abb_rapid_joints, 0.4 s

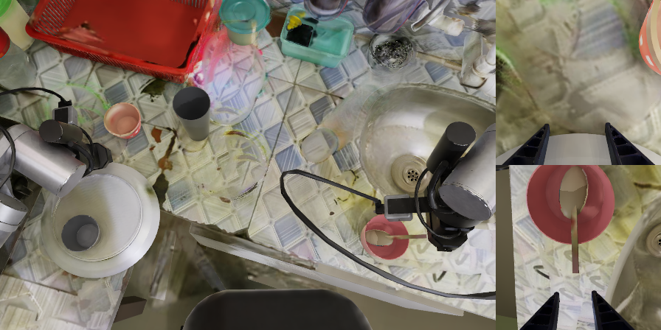R joints -57 -97 42 -124 -98 98 -128, 250 -372 132, -14 -12 -98, 98 -13 -12, 30. L joints -33 61 -21 -105 52 86 45, 435 332 12, 35 7 -94, 18 -98 0, 50. Camera 156 6 859, 30 -3 -95, -2 -100 3
T_ROB_R: MoveAbsJ [-56.6,-97.0,42.1,-123.7,-97.6,97.7,-127.6], vmax, fine, tool0;
T_ROB_R: g_MoveTo 30.0;
T_ROB_L: MoveAbsJ [-33.0,61.3,-21.5,-104.6,52.1,85.5,44.7], vmax, fine, tool0;
T_ROB_L: g_MoveTo 49.7;

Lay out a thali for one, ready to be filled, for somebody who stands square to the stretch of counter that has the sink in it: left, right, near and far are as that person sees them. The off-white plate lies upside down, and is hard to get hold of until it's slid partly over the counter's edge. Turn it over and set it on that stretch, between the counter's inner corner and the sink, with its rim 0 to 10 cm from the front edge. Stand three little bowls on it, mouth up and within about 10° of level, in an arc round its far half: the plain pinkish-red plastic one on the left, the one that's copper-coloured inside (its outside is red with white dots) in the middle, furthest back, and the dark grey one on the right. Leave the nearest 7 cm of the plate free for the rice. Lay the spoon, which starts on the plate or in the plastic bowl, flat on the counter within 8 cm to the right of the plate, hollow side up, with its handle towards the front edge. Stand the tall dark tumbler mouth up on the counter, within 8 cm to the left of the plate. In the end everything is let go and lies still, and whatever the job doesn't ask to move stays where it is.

T_ROB_R: g_MoveTo 29.9;
T_ROB_L: MoveAbsJ [-28.3,63.2,-20.3,-111.5,52.2,86.0,41.1], vmax, fine, tool0;
T_ROB_L: g_MoveTo 50.4;
